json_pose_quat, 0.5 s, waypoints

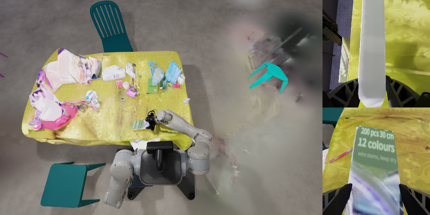R 317 114 51, -1 64 -77, 100 1 0, 64. L 127 217 -64, 94 -34 0, 0 -1 -100, 26. Camera -19 -15 1275, 37 0 -93, -5 -100 -2
{"right": {"position": [0.317, 0.114, 0.051], "rotation": [0.243, -0.660, -0.668, -0.241], "gripper": 0.064}, "left": {"position": [0.127, 0.217, -0.064], "rotation": [0.404, -0.407, 0.578, -0.581], "gripper": 0.026}}

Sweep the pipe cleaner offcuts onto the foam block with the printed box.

{"right": {"position": [0.329, 0.128, 0.050], "rotation": [0.242, -0.660, -0.669, -0.241], "gripper": 0.024}, "left": {"position": [0.128, 0.238, -0.064], "rotation": [0.406, -0.407, 0.577, -0.581], "gripper": 0.000}}
